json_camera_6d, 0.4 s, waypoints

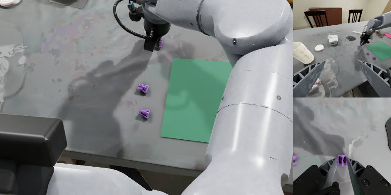R 27 -156 967, 0 31 95, 32 -90 29, 21. L -437 -56 713, 50 -46 73, 85 41 -32, 82. Camera 858, -17 -35 -92
{"right": {"position": [0.027, -0.156, 0.967], "rotation": [-0.949, -0.300, 0.099, 0.316, -0.903, 0.290], "gripper": 0.021}, "left": {"position": [-0.437, -0.056, 0.713], "rotation": [0.151, -0.785, -0.601, 0.851, 0.412, -0.324], "gripper": 0.082}}

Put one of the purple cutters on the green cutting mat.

{"right": {"position": [0.029, -0.157, 0.959], "rotation": [-0.949, -0.297, 0.108, 0.316, -0.903, 0.290], "gripper": 0.000}, "left": {"position": [-0.437, -0.056, 0.713], "rotation": [0.151, -0.785, -0.601, 0.851, 0.412, -0.324], "gripper": 0.083}}
